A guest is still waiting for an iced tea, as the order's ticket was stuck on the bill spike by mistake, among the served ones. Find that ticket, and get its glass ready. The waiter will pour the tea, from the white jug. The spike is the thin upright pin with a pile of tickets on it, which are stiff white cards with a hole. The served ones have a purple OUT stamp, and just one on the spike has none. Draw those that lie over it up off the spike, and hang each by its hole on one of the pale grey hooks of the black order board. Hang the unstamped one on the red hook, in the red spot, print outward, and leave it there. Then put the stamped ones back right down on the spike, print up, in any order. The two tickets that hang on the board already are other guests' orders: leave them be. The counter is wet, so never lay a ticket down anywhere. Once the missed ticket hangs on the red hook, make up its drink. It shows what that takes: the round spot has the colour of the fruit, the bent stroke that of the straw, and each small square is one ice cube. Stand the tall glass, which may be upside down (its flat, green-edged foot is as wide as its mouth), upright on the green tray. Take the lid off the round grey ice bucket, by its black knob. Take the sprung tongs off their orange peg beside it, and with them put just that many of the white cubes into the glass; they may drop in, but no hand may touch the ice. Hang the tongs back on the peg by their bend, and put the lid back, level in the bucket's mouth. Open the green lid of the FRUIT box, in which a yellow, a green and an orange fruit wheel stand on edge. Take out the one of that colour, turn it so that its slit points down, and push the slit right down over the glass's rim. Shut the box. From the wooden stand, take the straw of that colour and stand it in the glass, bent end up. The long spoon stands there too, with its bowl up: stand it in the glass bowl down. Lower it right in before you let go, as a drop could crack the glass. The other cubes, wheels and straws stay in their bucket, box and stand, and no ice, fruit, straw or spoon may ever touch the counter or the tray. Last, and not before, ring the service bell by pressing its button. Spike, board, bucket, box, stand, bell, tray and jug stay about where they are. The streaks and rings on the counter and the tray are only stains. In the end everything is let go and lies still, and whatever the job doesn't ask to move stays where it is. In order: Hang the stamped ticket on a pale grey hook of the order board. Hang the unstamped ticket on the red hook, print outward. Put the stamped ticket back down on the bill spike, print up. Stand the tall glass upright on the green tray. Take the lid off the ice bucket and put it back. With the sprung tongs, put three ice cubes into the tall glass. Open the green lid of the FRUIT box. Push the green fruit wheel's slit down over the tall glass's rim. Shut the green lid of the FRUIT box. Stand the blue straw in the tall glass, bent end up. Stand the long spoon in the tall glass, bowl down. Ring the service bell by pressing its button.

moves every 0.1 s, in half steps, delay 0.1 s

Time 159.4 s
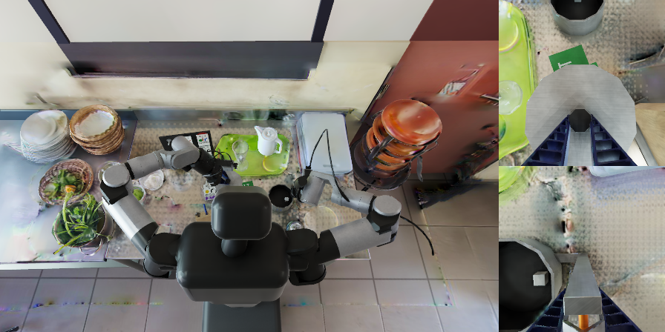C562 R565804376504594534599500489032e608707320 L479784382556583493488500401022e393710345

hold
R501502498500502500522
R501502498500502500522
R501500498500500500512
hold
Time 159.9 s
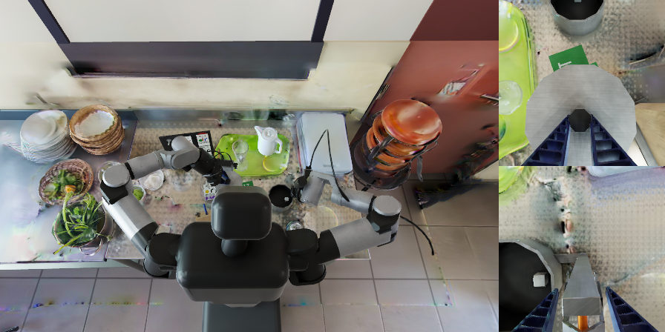C562 R565805376504594534599501487053e608707320 L479784382556583493488500401022e393710346

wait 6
R500478500 L524506497
R500458500 L547514496
R501440504 L565516493
R499434502 L569516495
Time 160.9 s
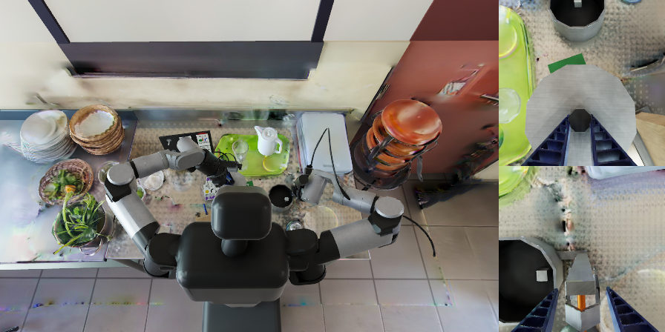C562 R565799375504594533599501488053e609704318 L485786381556583493489500401022e397711348

R501430503 L571516493
R501456504 L543510497
R498462514499498502500 L542510499
R495452517497498503500 L557512499
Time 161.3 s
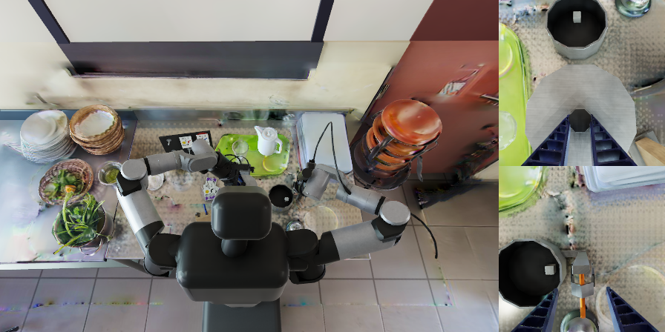C562 R565789375503594533599501488053e609699315 L497789380556583493489500401022e405712353

R495438528499498504500 L574512492
R498460520 L547508498
R492478537496498507500 L547510498
R484486551489494513500 L557516499
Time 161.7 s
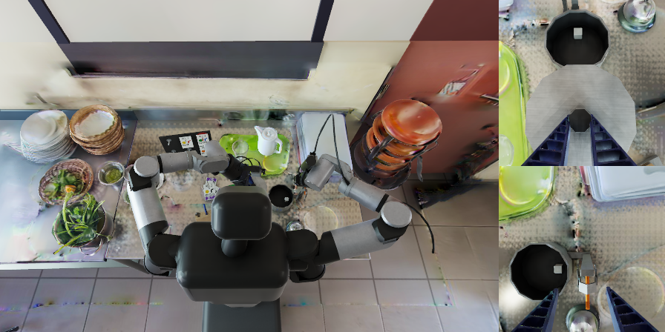C562 R563780379500595531599504490053e608698316 L509791379556583493489499401022e415714357

R484482569489494515500 L571518493
R493488548493496510500 L544512499
R490498545494498511500 L542514499
R488506544493496510500 L548520501
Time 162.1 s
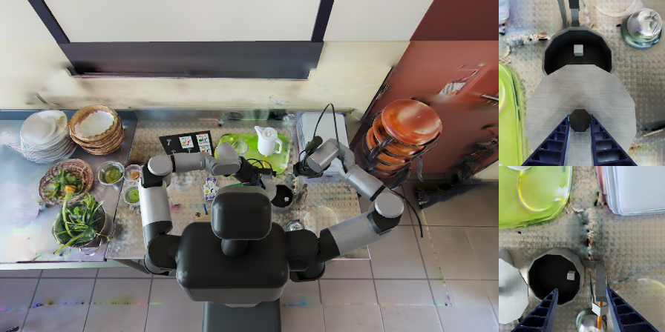C562 R560778389490597524599512495053e605702324 L520794379556583493488499401022e425716359

R487506546493496510500e482538545 L552522496
R492504537493496508500e482534538 L537518501
R493504527494498506500 L527512500
R495504522496500505500 L521510500
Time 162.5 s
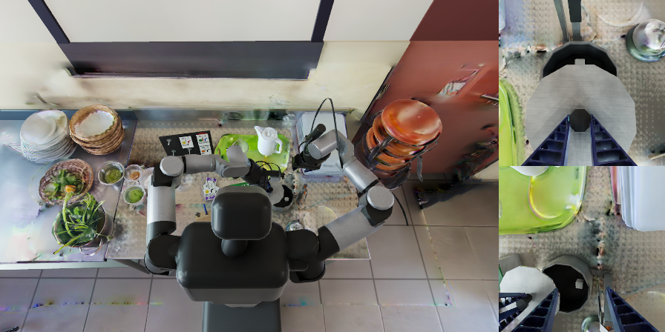C562 R558779397483597518598518498053e602708332 L529798378556583493488499401022e433718360

R496504520496500505500 L519510500
R497506516496498505500 L517510499
R496504511 L515508500
R497504510 L512508502
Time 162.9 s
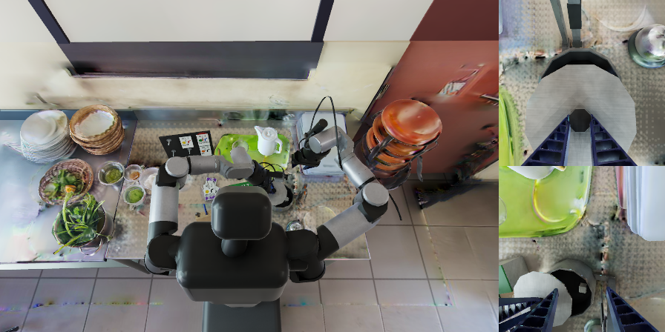C562 R557780400479596516598521499053e600710335 L532799378556583493488499401022e436720360

R496504511497500503500 L510508501
R496506511 L511510499
R499504508497500501500 L511508499
L506504500
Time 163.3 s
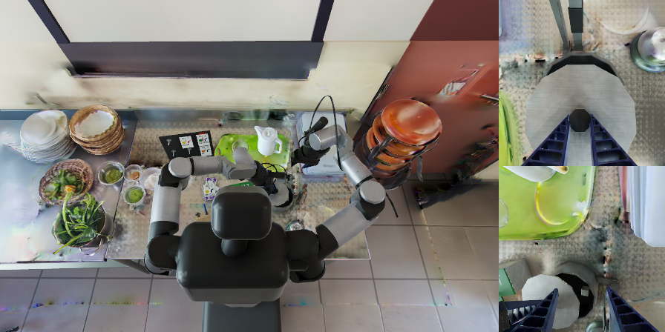C562 R556781402477596515597523499053e598711337 L534801378556583493489500401022e439721360

hold
hold
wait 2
L504502499
L511504499
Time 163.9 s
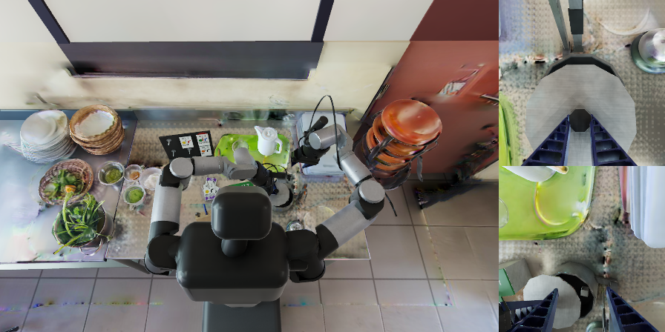C562 R557781403478596514597523499053e598711338 L535801378556583493489500401022e440721360

L513506498
L513506498
L515504500
L515504500
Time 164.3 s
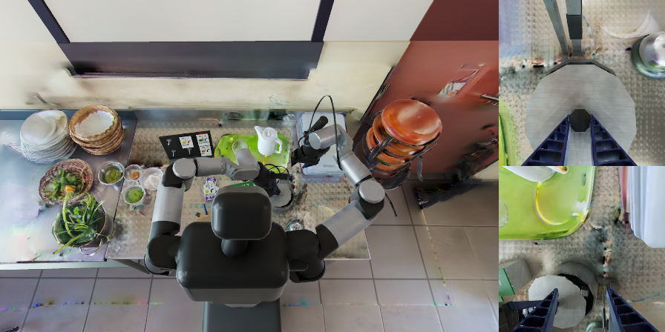C562 R556781403478596514597523499053e598711338 L538802377556583493488500401022e442722359

L515504500
L513502498
L511504499
L508508501
